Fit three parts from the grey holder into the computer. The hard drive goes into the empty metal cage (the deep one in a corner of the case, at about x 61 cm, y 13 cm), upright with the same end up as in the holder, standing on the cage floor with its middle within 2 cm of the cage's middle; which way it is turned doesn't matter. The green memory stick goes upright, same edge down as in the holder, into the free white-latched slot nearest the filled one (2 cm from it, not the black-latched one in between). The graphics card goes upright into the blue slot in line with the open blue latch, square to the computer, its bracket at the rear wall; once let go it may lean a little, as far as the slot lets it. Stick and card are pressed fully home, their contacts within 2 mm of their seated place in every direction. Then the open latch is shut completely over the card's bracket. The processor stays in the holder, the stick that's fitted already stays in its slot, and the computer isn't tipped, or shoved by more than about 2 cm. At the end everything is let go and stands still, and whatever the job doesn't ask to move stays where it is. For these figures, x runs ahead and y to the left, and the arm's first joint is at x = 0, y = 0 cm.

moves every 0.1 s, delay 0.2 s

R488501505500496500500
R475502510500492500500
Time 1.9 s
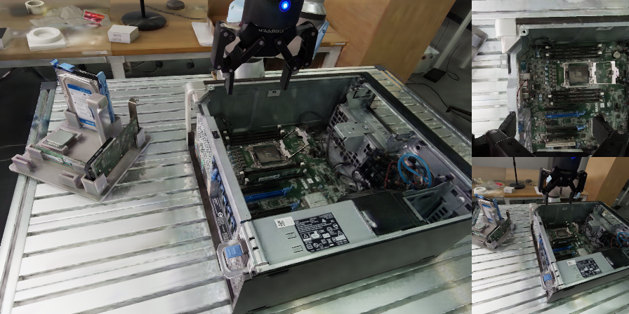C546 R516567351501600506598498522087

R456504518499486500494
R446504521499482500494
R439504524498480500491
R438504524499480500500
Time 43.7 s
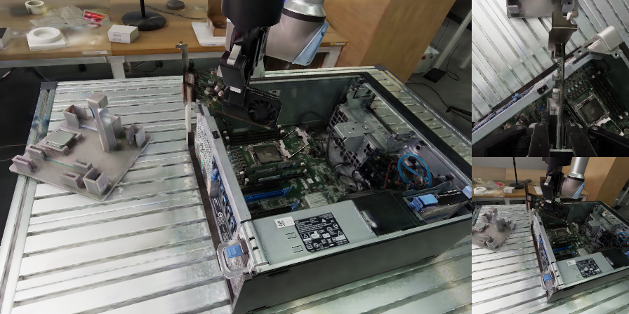C546 R510565344499600503529498596015

R546502489499467499490
R541519490499471499490
R536536491500475499490
R520555496499486500490
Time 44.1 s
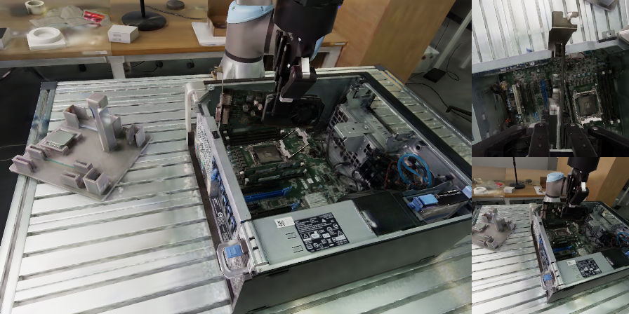C546 R526566341500600501489499599015

R509562498500494500490
R500563500
R500559499
R500547499
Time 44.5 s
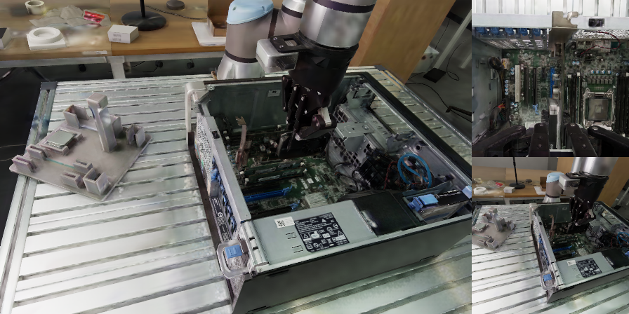C546 R533584339500600500472500596015

R500538499
R500520499
R500509500
hold
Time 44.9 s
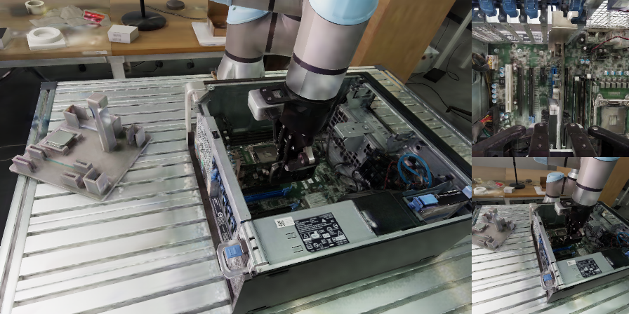C546 R533601339500600501472499596015

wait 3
R496504498
R492508498500499499490
R489511497
R489511497
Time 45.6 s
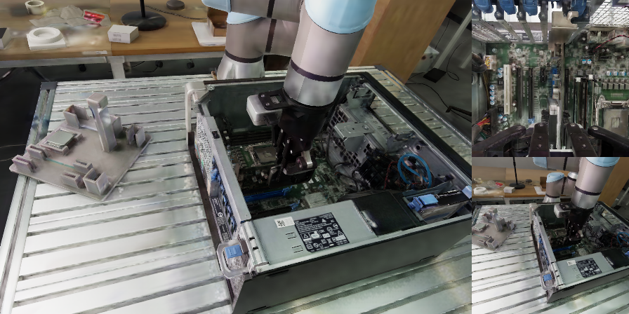C546 R532602339500600501472499596015

R493510497
R497510499
R500506500
R500503500
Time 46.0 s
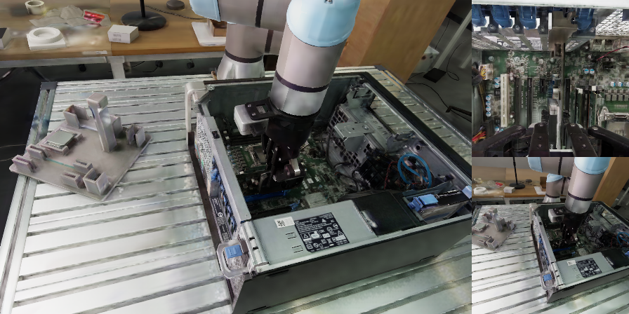C546 R529606338501600501471499596015

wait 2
R501501500
R500503500
R500504500
R500505500
R500504500
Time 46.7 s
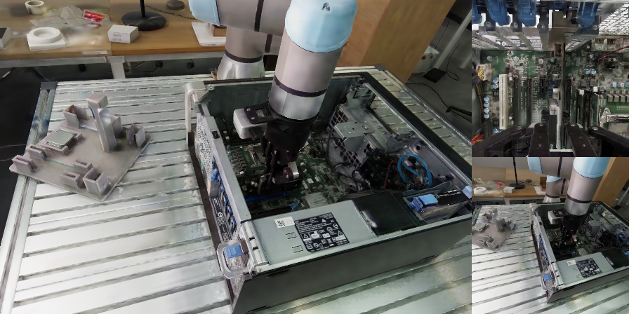C546 R529608338501600501471499596015

R500504500
R500503500
R499503500
hold
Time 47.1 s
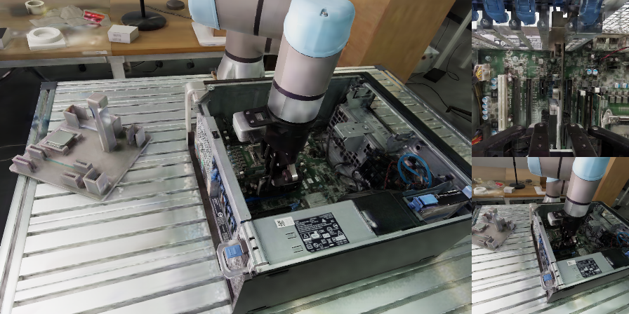C546 R529609338501600501471500596015

hold
hold
hold
R500500500500500500515
R500500500500500500515
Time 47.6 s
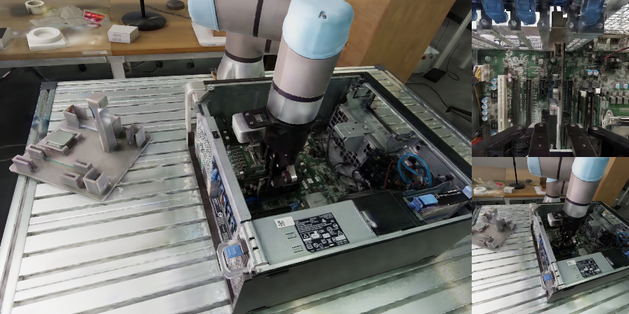C546 R529609337501600501471500596015

R500500500500500500515
R500500501500500500506
hold
hold
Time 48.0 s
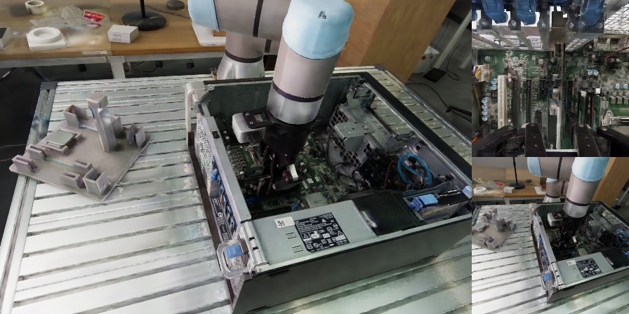C546 R529609337501600501471500596030

hold
R500488499
R500478499
R500459500
